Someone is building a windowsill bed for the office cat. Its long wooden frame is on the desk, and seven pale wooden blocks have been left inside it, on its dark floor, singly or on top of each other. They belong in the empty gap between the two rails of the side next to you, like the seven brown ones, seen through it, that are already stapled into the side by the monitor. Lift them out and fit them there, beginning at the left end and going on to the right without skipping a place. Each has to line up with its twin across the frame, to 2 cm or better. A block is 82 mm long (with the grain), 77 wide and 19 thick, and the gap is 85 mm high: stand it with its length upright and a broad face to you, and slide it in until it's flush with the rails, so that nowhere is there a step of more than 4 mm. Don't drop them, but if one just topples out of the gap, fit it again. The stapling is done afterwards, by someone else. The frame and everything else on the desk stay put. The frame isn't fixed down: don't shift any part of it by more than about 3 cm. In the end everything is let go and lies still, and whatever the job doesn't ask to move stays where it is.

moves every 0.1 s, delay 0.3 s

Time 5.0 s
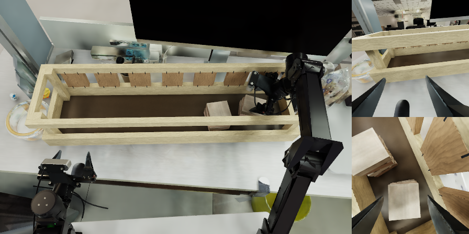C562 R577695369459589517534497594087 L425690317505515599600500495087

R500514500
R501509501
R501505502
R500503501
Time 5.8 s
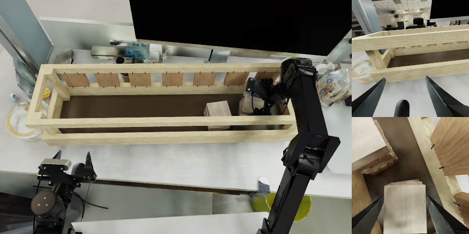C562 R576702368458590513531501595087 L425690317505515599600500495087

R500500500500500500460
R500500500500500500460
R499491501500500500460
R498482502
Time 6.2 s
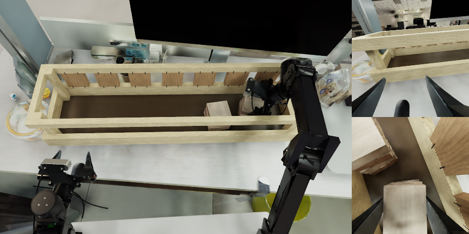C562 R576703368458590513531501595077 L425690317505515599600500495087

R489474500
R481472497
R470476496
R466481495
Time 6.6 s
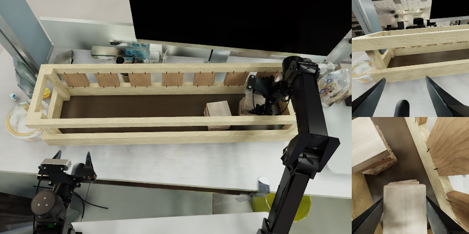C562 R576698369459590514531499595077 L425690317505515599600500495087

R478490496
R477490497
R472491498
R475492498
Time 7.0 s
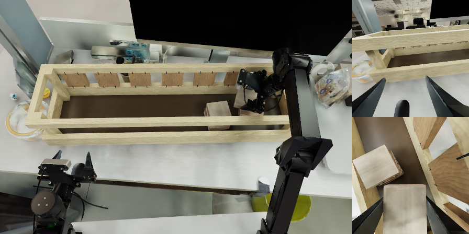C562 R564691368458590512529501596077 L425690317505515599600500495087

R471494499
R470495499
R475495500
R471494499
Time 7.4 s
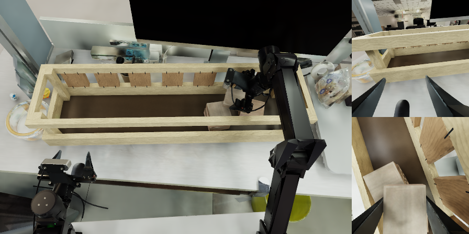C562 R555689367458590511529501596077 L425690317505515599600500495087

R469495499
R475495500
R470496499501500501490
R468496500
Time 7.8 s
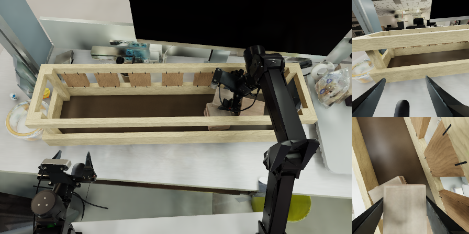C562 R544689367459590512530501595077 L425690317505515599600500495087

R475497502
R471501500500500501490
R469503501501500500490
R477502502
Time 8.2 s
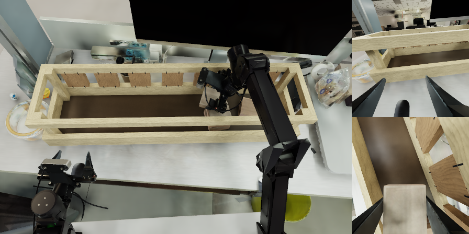C562 R533688366458590512529501596077 L425690317505515599600500495087

R473503500501498501490
R470506501500498501490
R466511500500497501490
R464514497500496500490
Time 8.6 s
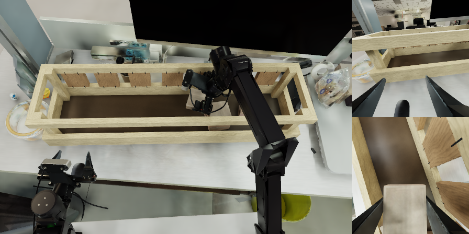C562 R522689366458590511527500596077 L425690317505515599600500495087

R467515498501495500490
R469516500501495501490
R469517498501495501490
R470516496501495501490
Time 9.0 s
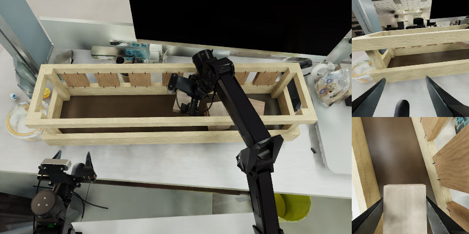C562 R510694365458590508521501598077 L425690317505515599600500495087

R479509498501496501490
R485510500501497501490
R488511500501497501490
R488512499
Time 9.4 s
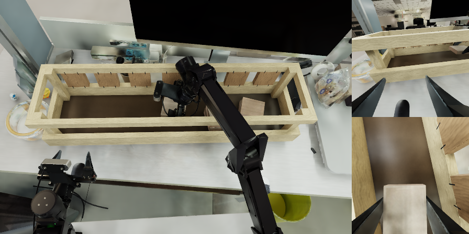C562 R499701363457590505514501599077 L425690317505515599600500495087

R488511498501497501490
R489507499
R494506502
R497507502
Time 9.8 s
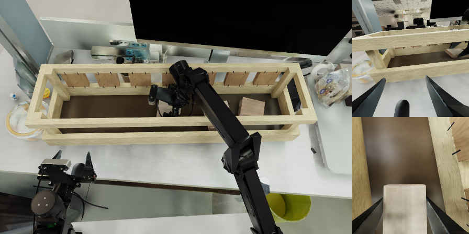C562 R495706363457590504511501599077 L425690317505515599600500495087

R498508502
R498507502
R497505502
R497503502
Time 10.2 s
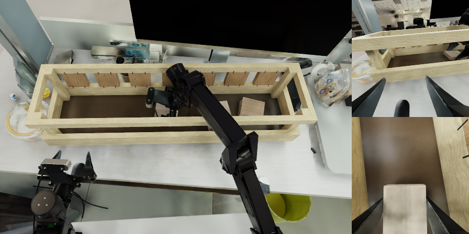C562 R493709362457590503509501600077 L425690317505515599600500495087

R498500502
R498498502
R499498501
R499497501
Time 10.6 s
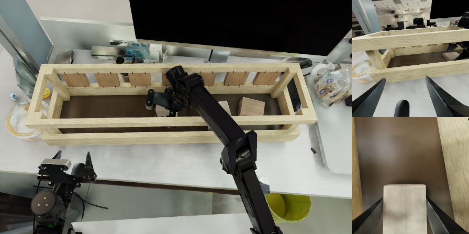C562 R493712362457590503509501600077 L425690317505515599600500495087

R499498501
R499498501
R499498501
R499498501
R499498500
R499498500
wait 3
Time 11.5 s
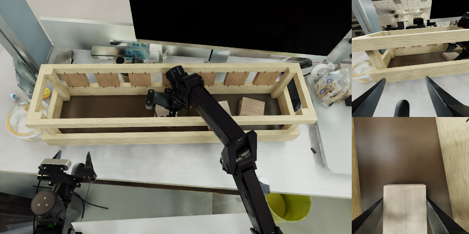C562 R492712363457590504509500600077 L425690317505515599600500495087

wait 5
R500500500500499500514 L503493503498499498500
R500500500500499500511 L506486505496498496500
R500501499500500500510 L510473509494495494500
R501503499 L512468511492493492500
L508474509493493492500
R500494501 L508479509492492492500
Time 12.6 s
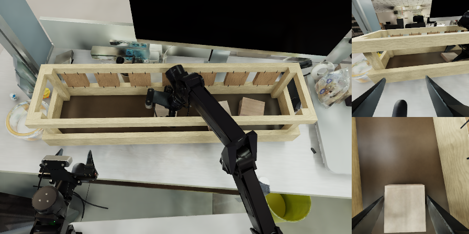C562 R492711363456590504509500600086 L427687318505520598600498496087

R500487500 L512478511490492491500
R501486499 L513473512490492491500
R503492499500505498500 L514476514489492490500
R505497501501510498500 L516479516488492490500
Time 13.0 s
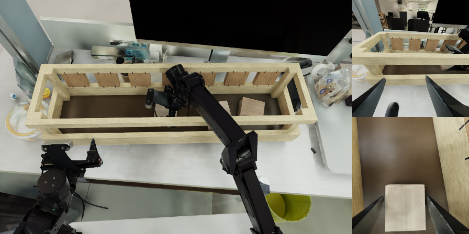C562 R492709363456590505509499600087 L433675322500529596599488503087

R505497504503512498500 L515484515489492491500
R506492509506514499500 L515487517489492490500
R509494511507516499500 L517489520488491489500
R510496510506515499500 L516491518490493490500
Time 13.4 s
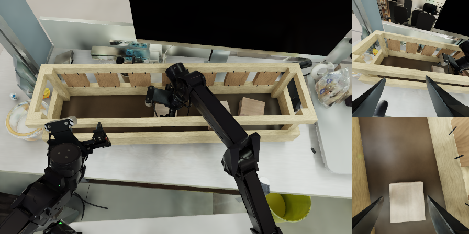C562 R493706363457590508515499599087 L440665329497541591597478513087

R512495511506516499500 L517496519490493490500
R515494511505517499500 L520498523489493490500
R514494510505516499500 L519500522490493491500
R517494510504516499500 L518503522490493490500
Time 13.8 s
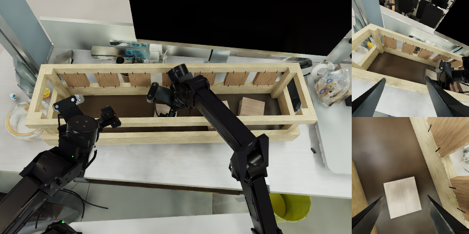C562 R496704365461590521532492595087 L447659337495553584592468525087

R520494510503517499500 L519505524489493489500
R521494510503516499500 L518506523489494490500
R523493509502517498500 L517509522489494490500
R525493508501517498500 L518511524490493489500
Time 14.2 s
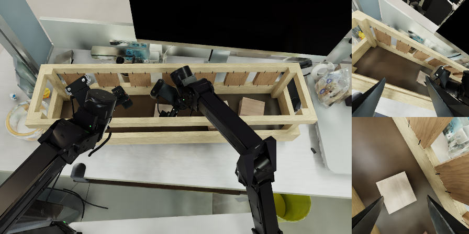C562 R501701367466589531548488587087 L455658347496564577585461537087

R524493506500517498500 L518513523490493490500
R527493504498517498500 L519515521490493490500
R529492501496517498500 L521517520489493489500
R526491501496516499500 L519517517490493490500
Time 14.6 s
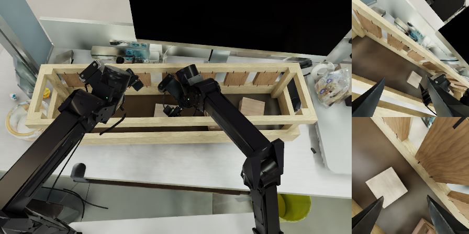C562 R508698369474588538563486576087 L463661358500573568576456548087

R527490499495516499500 L519520513489493490500
R529490497494517498500 L521522512489492489500
R526491496494514498500 L519521509490493490500
R528491493492515498500 L519523505489492490500
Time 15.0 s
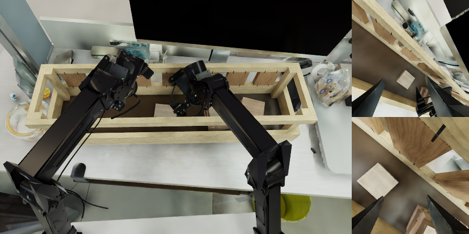C562 R517695370481590538577489563087 L472667367505580560566453559087

R530490490490516498500 L522524503489492489500
R525495491491513498500 L518521500490493491500
R526499487489514498500 L518522495488492490500
R530499483487516498500 L522524493486491488500
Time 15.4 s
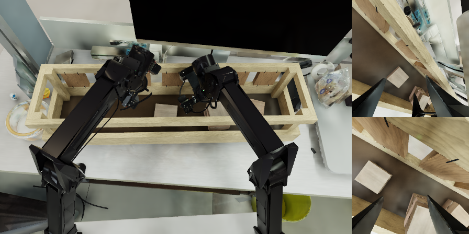C562 R527689367488594532588495548087 L481676372512586549551452571087

R522500487490511499500 L516520493489494492500
R524501484490512499500 L514520490488494492500
R525502481489513499500 L514516489487492491500
R520501484491510499500 L512515489489494493500
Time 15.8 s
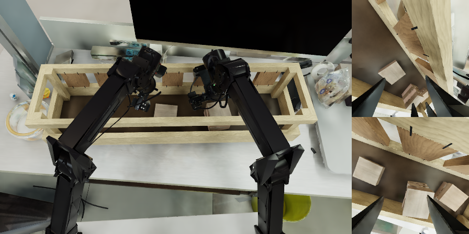C562 R536686363493597522594499533087 L488686372519591538539458582087

R517500487493508498500 L510516487487494493500
R513501489495507498500 L510514487486494492500
R510501490496505498500 L508513487487494493500
R507501494498503499500 L506510487487494494500
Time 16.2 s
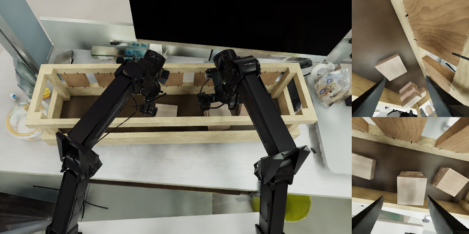C562 R542686358495599513597502522087 L492690370525592530530464588087

R505502497 L504508489487494493500
R503502499 L503510489486495493500
R503501500 L501506491490497496500
R503501500 L500505493494498498500
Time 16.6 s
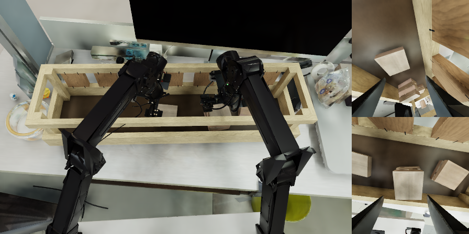C562 R544686355496599510598502518087 L496695366533593517520476595087

R502501500 L500506494496499499500
R502501500 L500507495496499499500
R502501500 L501505496497499499500
R501501500 L501505496
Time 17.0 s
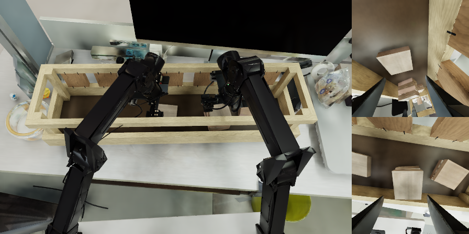C562 R545686355496599510598502518087 L496698365536593510516483597087

L500504496
L500502496
L500501495
L499500496
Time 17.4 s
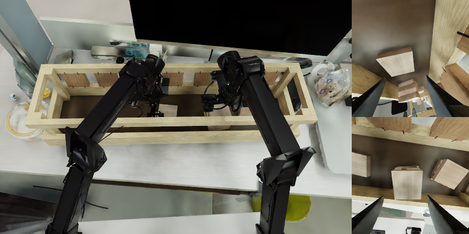C562 R545686355496599510598502517087 L497699365536593510515484597087

L499499496
L500499496
L499499496
L499499497
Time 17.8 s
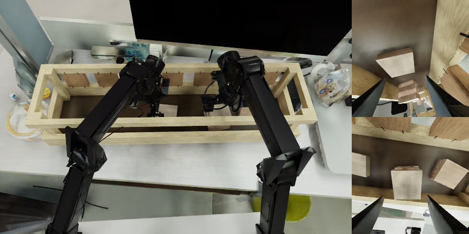C562 R545686355497599510598502517087 L497700365536593509515484598087

L499498498
L500498499
hold
hold
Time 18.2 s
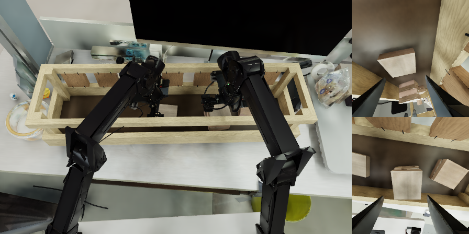C562 R545686355497599510598502517087 L497700364536593508515486598087

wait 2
L501505498497498501500
L502511496493497503500
L502520496491496504500
L501529494490496505500
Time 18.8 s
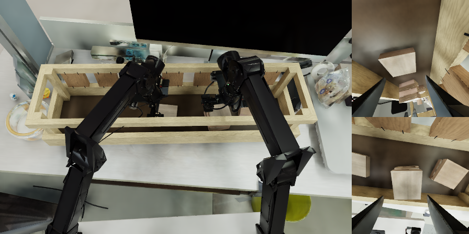C562 R545686355497599510598502517087 L497700364536593508514486598087

L500526496494497503500
L500522499
L500515502
L501507504
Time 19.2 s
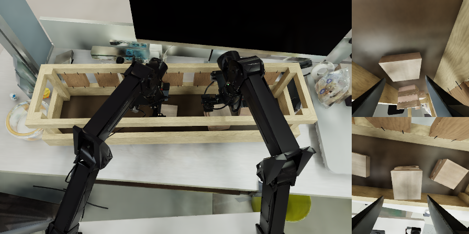C562 R545686355497599510598502517087 L497707362532595500510497599087

L501503503
L500502502
hold
hold
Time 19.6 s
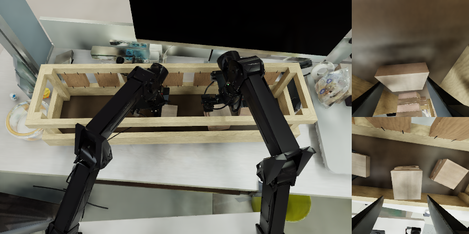C562 R545686355497599510598502517087 L497712362532595500509497600087

L500499502501500500460
L500499501501500500460
L500499501501500500460
L500499501501500500460
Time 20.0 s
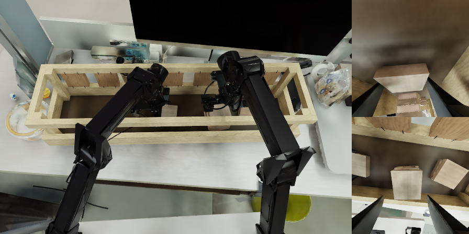C562 R545686355497599510598502517087 L497712362532595500509497600077

L498492501502501501460
L497484501504502502490
L492480503510506504490
L488480504515510506490
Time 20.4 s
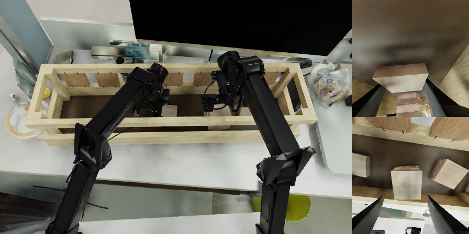C562 R545686355497599510598502517087 L497712363532595500509496600077

L485480508517512507490
L484478512518513508490
L481475513517513509490
L479471513517514509490
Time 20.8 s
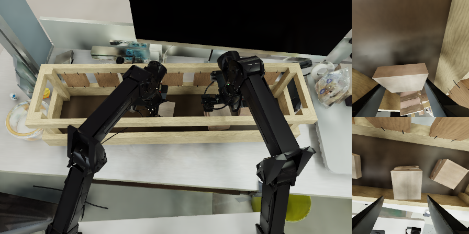C562 R545686355497599510598502517087 L493704363527596510517485597077

L476467511516514510490
L474464510516515510490
L472461504515516511490
L471458500514516512490
